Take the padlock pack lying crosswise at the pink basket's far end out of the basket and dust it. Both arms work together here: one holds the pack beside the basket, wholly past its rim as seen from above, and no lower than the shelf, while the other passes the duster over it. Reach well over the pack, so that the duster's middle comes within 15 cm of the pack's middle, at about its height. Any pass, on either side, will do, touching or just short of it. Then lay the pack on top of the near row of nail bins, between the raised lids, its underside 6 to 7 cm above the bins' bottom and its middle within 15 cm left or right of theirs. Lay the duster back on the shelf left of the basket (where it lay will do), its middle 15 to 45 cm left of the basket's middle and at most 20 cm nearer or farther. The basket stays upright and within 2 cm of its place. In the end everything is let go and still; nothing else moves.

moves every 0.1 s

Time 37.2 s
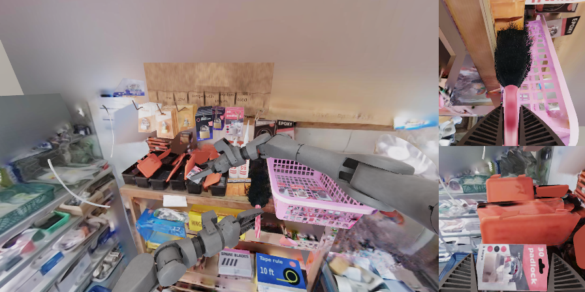C522 R472601414416550522525500597109e579558319 L540615366586502551503400499034e417602254 E500522

R500501500499500500512 L500500500500500500539
L500500500500500500515
L500500500500500500506
hold
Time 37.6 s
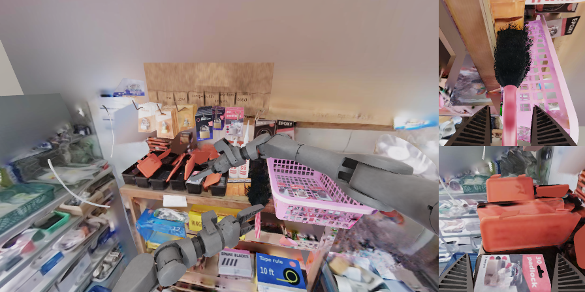C522 R472601414416550522525500597115e579558319 L540615366586502551503400499060e417602254 E500522

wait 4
R499498500 L492500495
R499496500 L485500491
R499494494 L477500486
R498493488 L473500482
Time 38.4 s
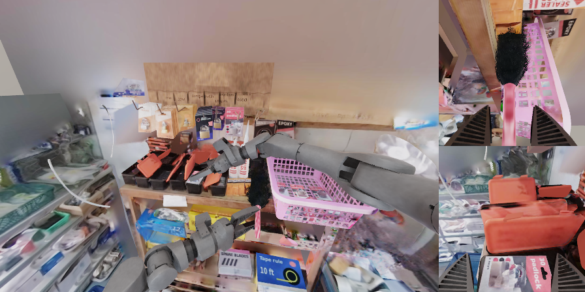C522 R471599412416550521525500597115e581558319 L533615362586502551503400499060e413600250 E500522

R498495476 L471501480
R497499463 L472501480
R498502454 L476502482
R498503452 L479502484
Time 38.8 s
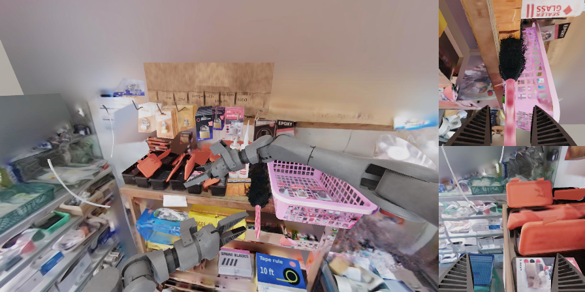C522 R468598397416550522525500597115e591560313 L522615356586502551503400499060e406595242 E500522

R498503451e526516477 L485501488
R497503450e522517477 L490501492
R497508453 L494500496
R498506460 L497499498e502501495
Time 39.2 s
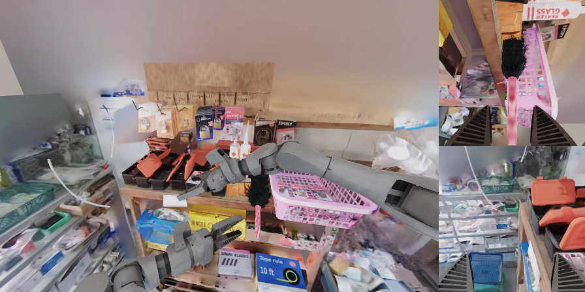C522 R466598380416550522525500597115e599565307 L519616353586502551503400499060e404593239 E500522

R499502474 L499498500e503502496
R500502482
R501501492
R501500498
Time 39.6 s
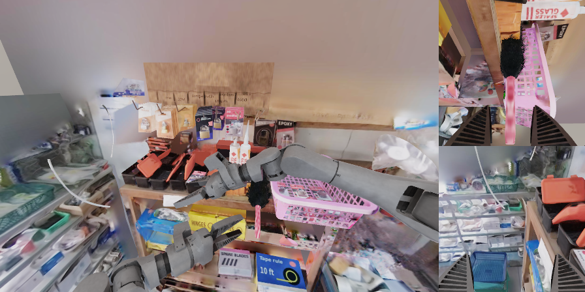C522 R466599372416550521525501597115e602566304 L519615353586502551502400499060e404594239 E500522

hold
hold
hold
hold
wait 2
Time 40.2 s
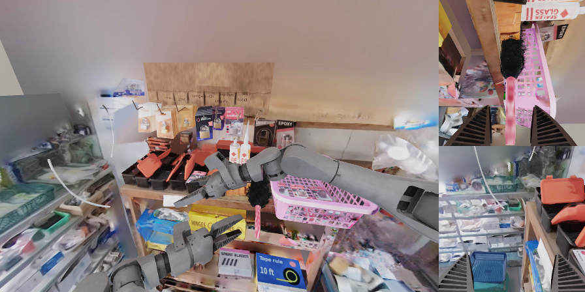C522 R466598372416550522525500597115e602566304 L519615353586502551503400499060e404594239 E500522

hold
hold
hold
hold
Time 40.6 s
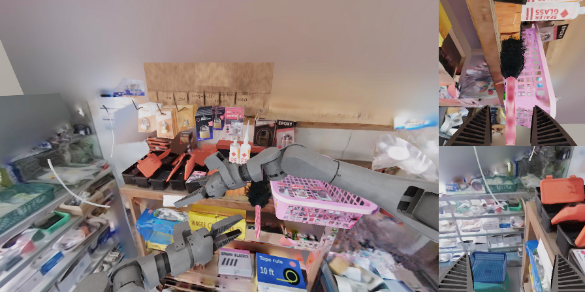C522 R466598372416550522525500597115e602566304 L519615353586502551503400499060e404594239 E500522

hold
hold
hold
hold
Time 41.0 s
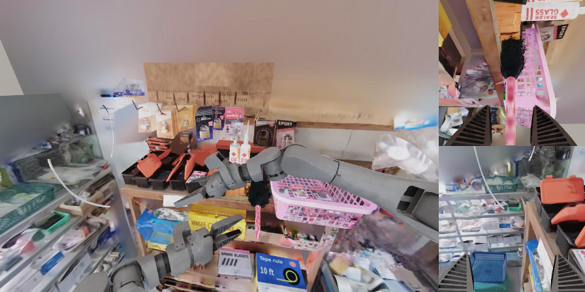C522 R466598372416550522525500597115e602566304 L519615353586502551503400499060e404594239 E500522

hold
hold
hold
hold
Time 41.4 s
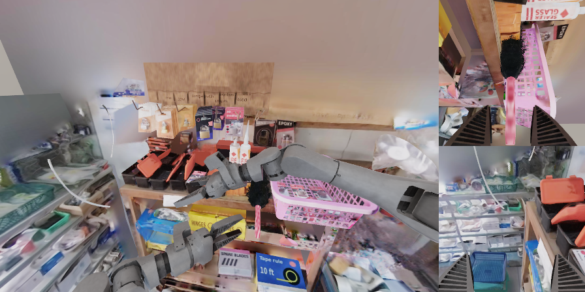C522 R466598372416550522525500597115e602566304 L519615353586502551503400499060e404594239 E500522

done
